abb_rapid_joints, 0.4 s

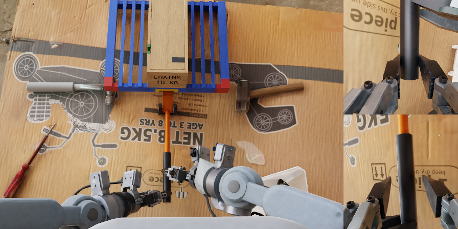R joints -53 50 -43 97 100 -8 27, 236 14 64, 21 53 -82, -11 -82 -56, 42. L joints 35 -41 77 -97 -112 -10 -6, 177 27 62, 20 -63 -75, 8 -75 65, 22. Camera 107 12 1219, 25 0 -97, -1 -100 0
T_ROB_R: MoveAbsJ [-52.7,50.5,-42.5,97.2,99.7,-8.1,27.1], vmax, fine, tool0;
T_ROB_R: g_MoveTo 41.9;
T_ROB_L: MoveAbsJ [34.8,-40.7,76.5,-97.5,-111.6,-10.3,-5.5], vmax, fine, tool0;
T_ROB_L: g_MoveTo 22.3;

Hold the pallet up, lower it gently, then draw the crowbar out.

T_ROB_R: MoveAbsJ [-52.4,52.5,-42.9,94.4,98.8,-7.9,26.1], vmax, fine, tool0;
T_ROB_L: MoveAbsJ [35.1,-40.6,76.8,-96.9,-111.8,-10.2,-6.2], vmax, fine, tool0;
T_ROB_L: g_MoveTo 0.0;
